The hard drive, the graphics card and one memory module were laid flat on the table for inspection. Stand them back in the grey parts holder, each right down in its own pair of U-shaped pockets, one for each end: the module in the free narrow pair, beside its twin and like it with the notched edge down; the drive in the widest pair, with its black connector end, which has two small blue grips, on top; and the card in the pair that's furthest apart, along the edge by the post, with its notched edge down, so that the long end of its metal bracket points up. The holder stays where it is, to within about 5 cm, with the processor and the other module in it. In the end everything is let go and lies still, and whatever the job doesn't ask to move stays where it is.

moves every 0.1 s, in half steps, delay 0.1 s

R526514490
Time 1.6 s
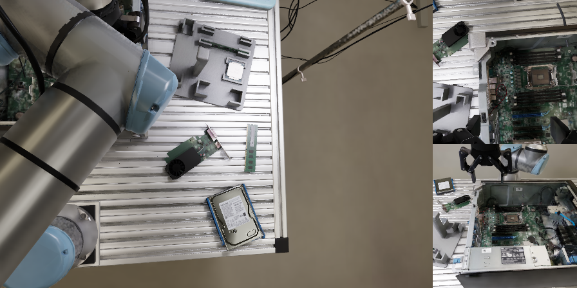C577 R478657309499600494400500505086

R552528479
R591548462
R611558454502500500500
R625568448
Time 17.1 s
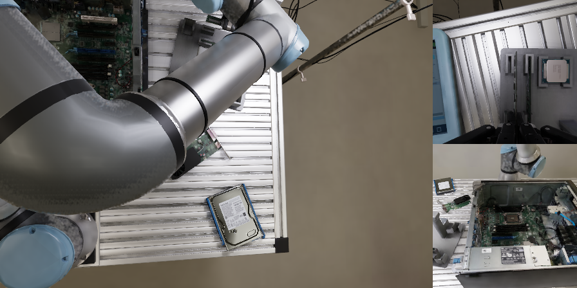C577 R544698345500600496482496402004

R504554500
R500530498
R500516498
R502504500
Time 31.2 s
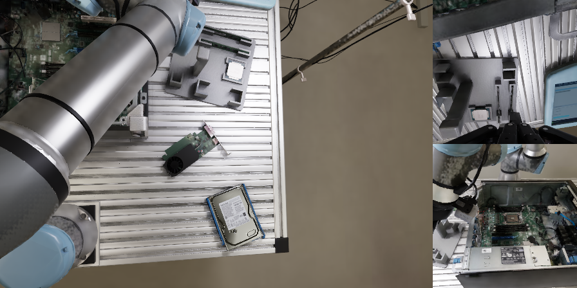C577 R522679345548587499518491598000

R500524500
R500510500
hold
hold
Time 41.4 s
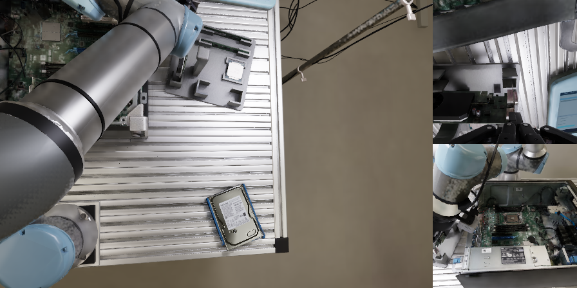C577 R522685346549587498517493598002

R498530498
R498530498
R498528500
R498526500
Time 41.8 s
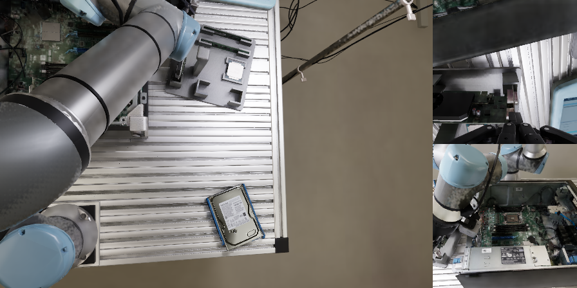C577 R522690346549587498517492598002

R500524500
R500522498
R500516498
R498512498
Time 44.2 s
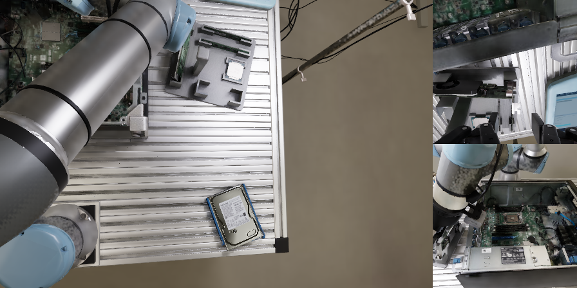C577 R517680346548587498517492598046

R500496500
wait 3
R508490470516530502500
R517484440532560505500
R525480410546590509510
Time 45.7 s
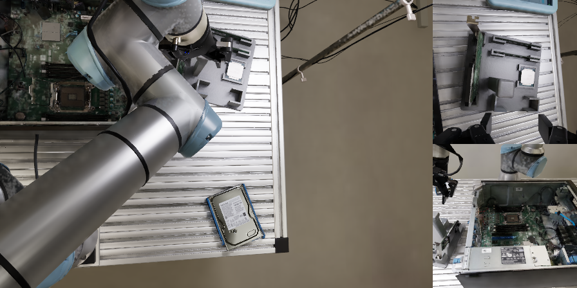C577 R529673308532595498593469483062

R528510398532610513500
R528518400528612514500
R526522400526612514500
R528530398524614514500
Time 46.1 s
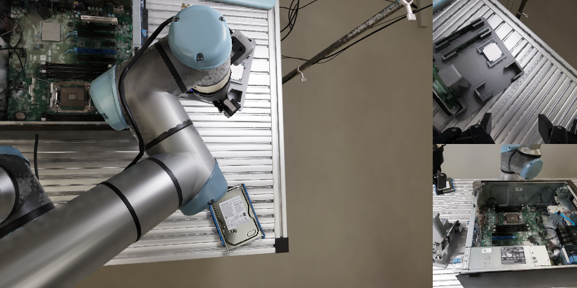C577 R534675289522597498559485421062

R528536396522616512500
R528546398518616512500
R526552400516614514500
R528562402514612514500
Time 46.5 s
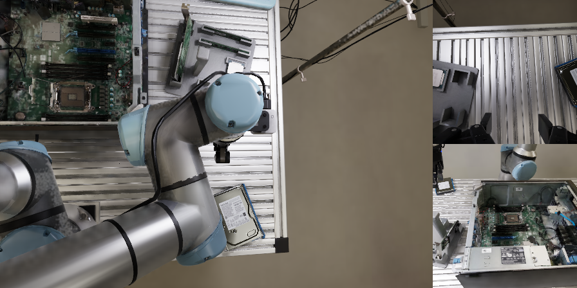C577 R539682270513599498490500400062

R528570402512612514500
R526576404508612512500
R526578404506610512500
R521562426504586510500
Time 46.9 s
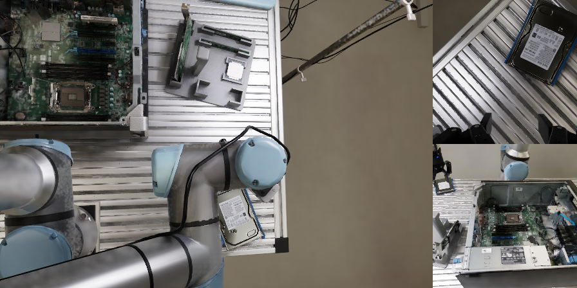C577 R545694252504600499427503432062

R515546446504562508500
R506520476502528504500
R502510490500512502500
hold
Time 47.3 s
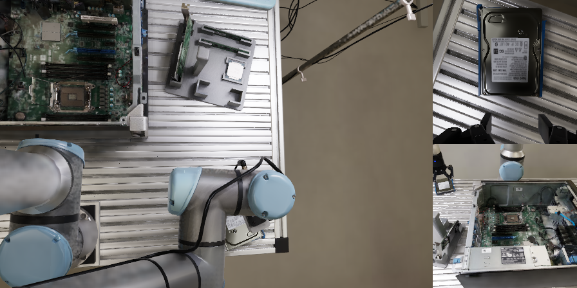C577 R547701243500600500407500462062

hold
hold
hold
R502530500
R504560500
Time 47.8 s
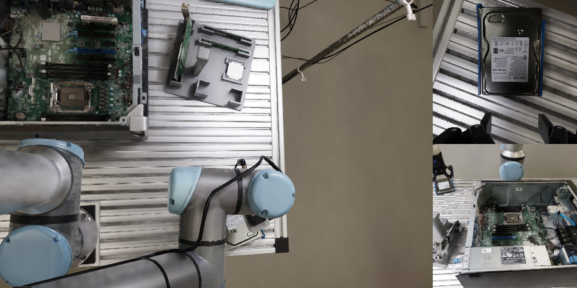C577 R547702243500600500408500462062

R502584502
R502586502
R504560492
R506532482
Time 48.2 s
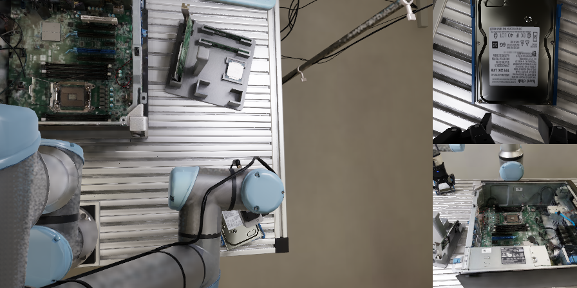C577 R548715243500600500408500462062

R513506464500502500500
R519504454500504500500
R525500444500506500500
R529500444500506500500
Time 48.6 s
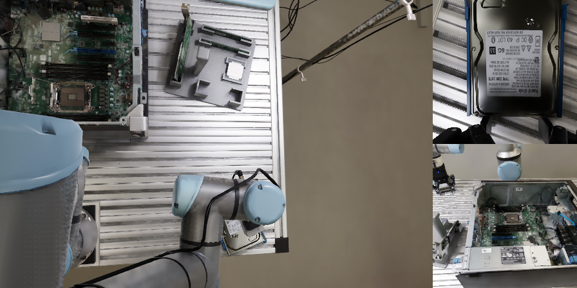C577 R551718236500600500407500463062

R527500442500506500500
R525502444500506500500
R517500456
R513500468
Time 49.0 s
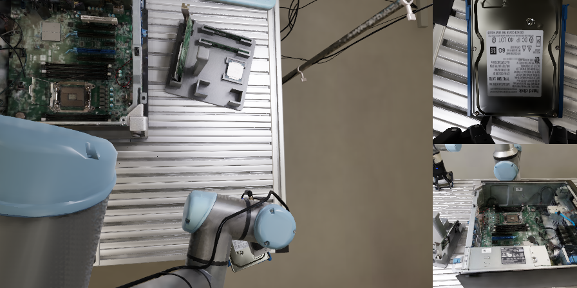C577 R556718226500600500406500467062

R506500484
R502500494
R500500500
hold
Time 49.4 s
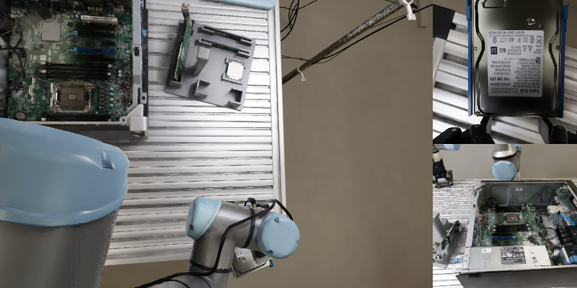C577 R557718223500600500405500467062

R496482512500502500500
R492464522
R496430512508512502500
R504410490518520504500
R513400460538544511500
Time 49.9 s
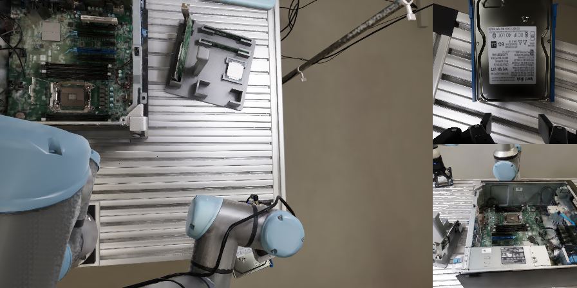C577 R556710225499600503404500471062

R519406444554560519500
R521424432560572529500
R521438434559568533500
R519460434557564543500
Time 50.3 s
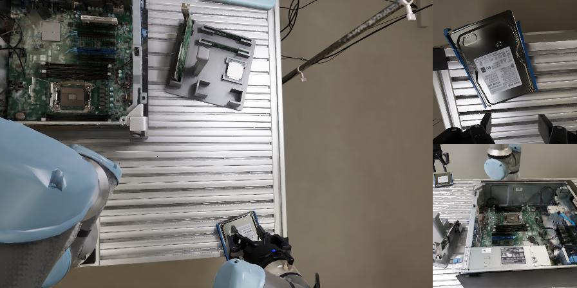C577 R559693214492591541402486512062

R521468434557560547500
R521484434555556555500
R521492434553552557500
R519508434553546563500
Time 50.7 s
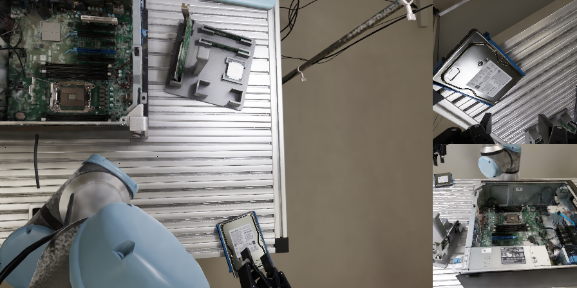C577 R563689203487570570418453532062

R519516434553540567500
R519532432553532573500
R521538432551528575500
R519554436549520575500
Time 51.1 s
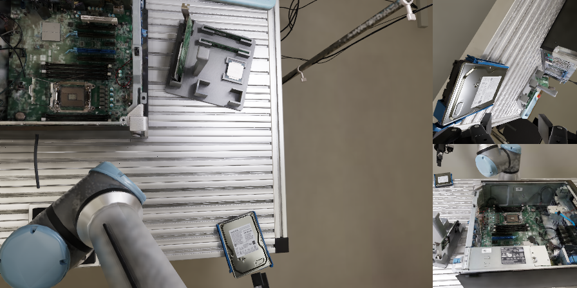C577 R566692191484535592456414525062

R519564438547514573500
R513578458535506553500
R508584474523504534500
R500578506508500514500
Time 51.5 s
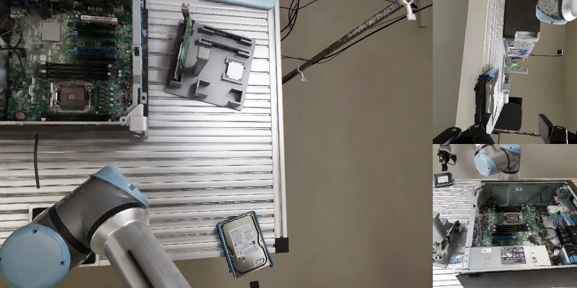C577 R569704181484503599496400502062

R496568522504500506500
R493538546
R491516558
R491500552
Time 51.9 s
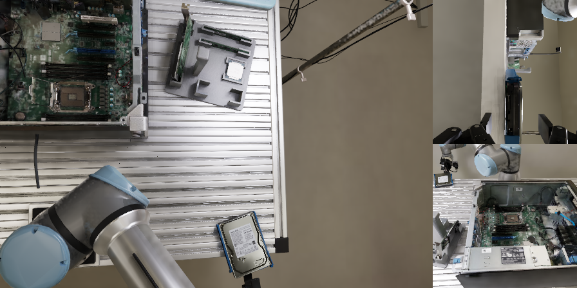C577 R568715186484499599501400499062

R495498536
R498500516
R500500506
hold
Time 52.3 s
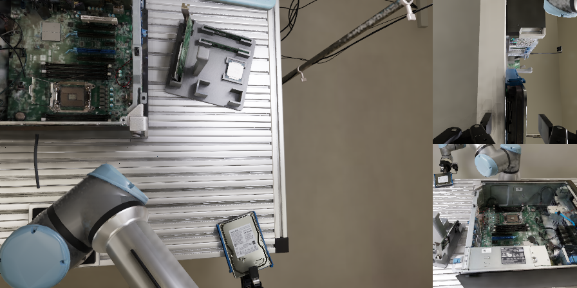C577 R567715192484499599501400499062

hold
R500502500500500498483
R500504500500500500483
R500504500500500500460
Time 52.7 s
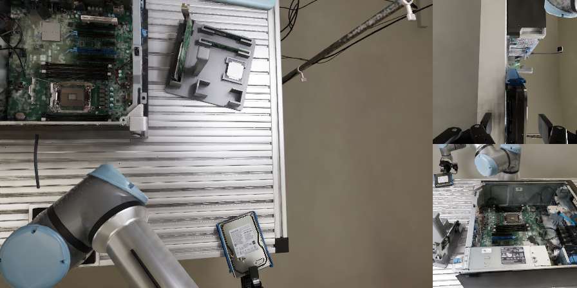C577 R567715192484500599500400500054

R500502500500500500460
R500502500500500500460
R500502502500500500471
R500502502500500500475
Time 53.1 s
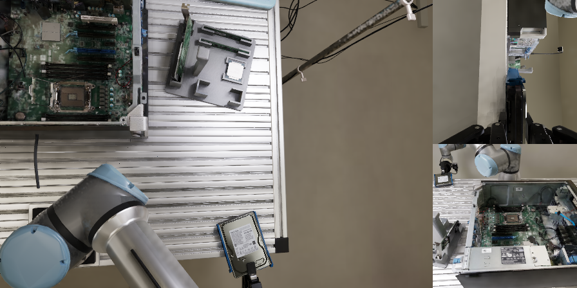C577 R567715192484500599500400500025

R500502500500500500475
R500502500500500500475
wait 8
R500474500
R500444500
R493416532488502500490
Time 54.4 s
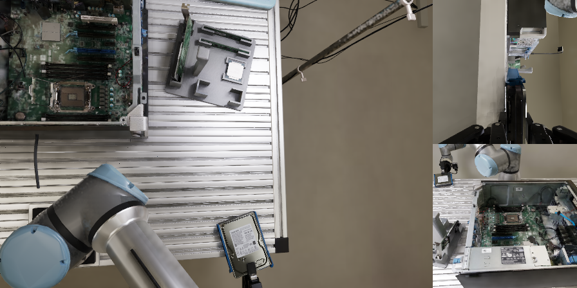C577 R567711192484500599500400500025

R487414562474504498490
R478426604458508499490
R476442620450510497490
R470450637444512497490
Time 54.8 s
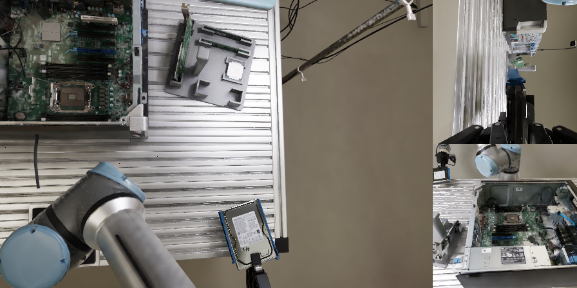C577 R565699204487518598499402518025

R472452634444512497490
R472452632446512497490
R472452632446512497490
R472450632446512495490
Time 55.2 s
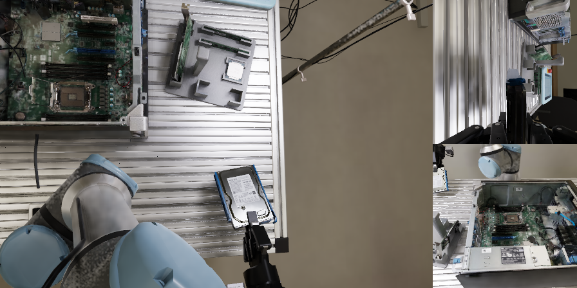C577 R559690229495551586500414551025

R472450632446514495490
R472452630446514495490
R470452633446514495490
R470452633446514495490
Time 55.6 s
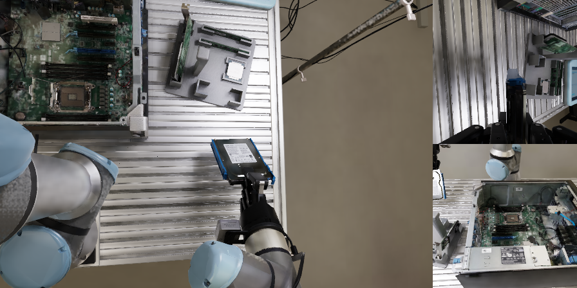C577 R554681253503578563504437578025

R470452633448514493490
R472450630448516493490
R472448630448514493490
R472450632446516493490
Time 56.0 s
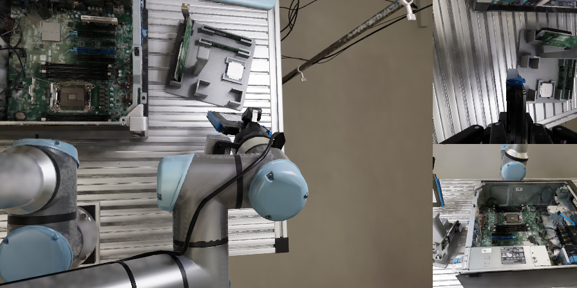C577 R549673277511594532510467594025

R472454630446514491490
R478486600458512493490
R485518568472508494490
R492544528488504498490
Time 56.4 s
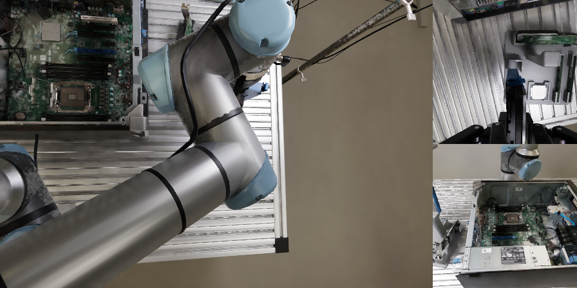C577 R544667299517599501517496598025

R498542514
R502526500
R500512500
hold
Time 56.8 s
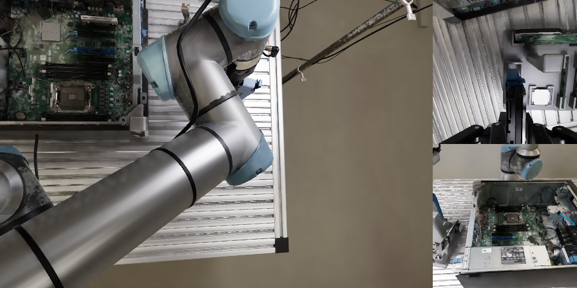C577 R544673301518598498518499598025

hold
R500504502506500502490
R500508504510500502490
R500514504510500500490
R500518504
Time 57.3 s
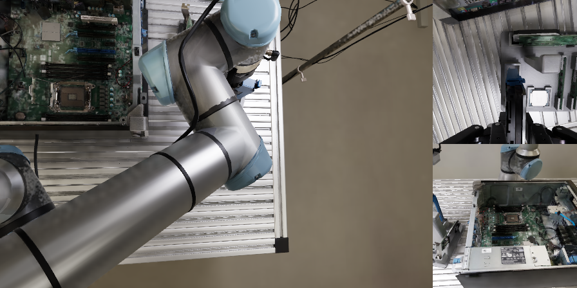C577 R544674302517599501518496598025

R500522500
R500524500
R500530500
R502538500
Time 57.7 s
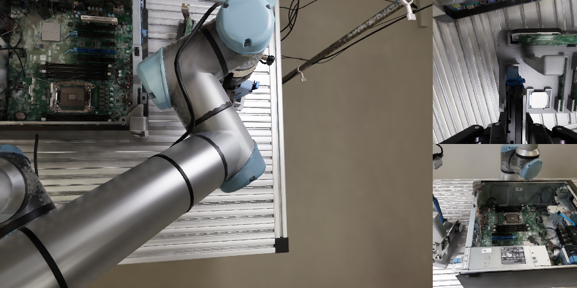C577 R544678302518598503518494598025

R500534500
R500528500
R500516500
R500512500
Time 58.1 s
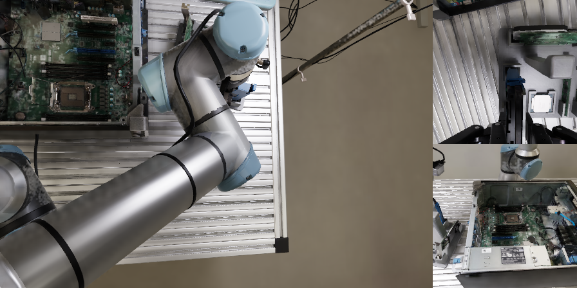C577 R544684302517598503518494598025

hold
hold
hold
hold
R500500500502498500525
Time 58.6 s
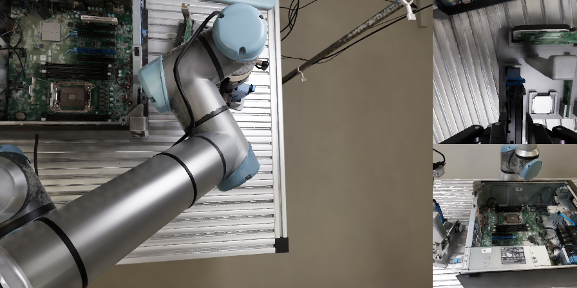C577 R544685302517598503518494598025

R500500500502498500525
R500500500500500500525
R500500500500500500518
R500500500500500500506
